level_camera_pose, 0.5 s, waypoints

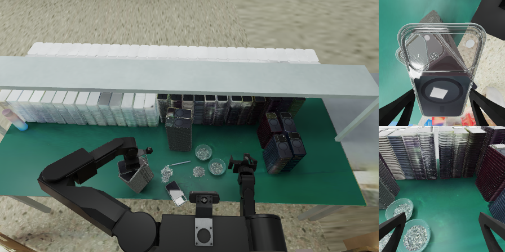R 294 1089 541, 3 37 93, 100 1 -3, 99. L -289 1043 483, -16 98 -6, 33 0 -94, 74. Camera 1356, 1 82 57, 100 -1 0
R574772385503537593600501497099 L428761371484598494533500406074

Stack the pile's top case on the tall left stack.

L427760371484599495534501406055
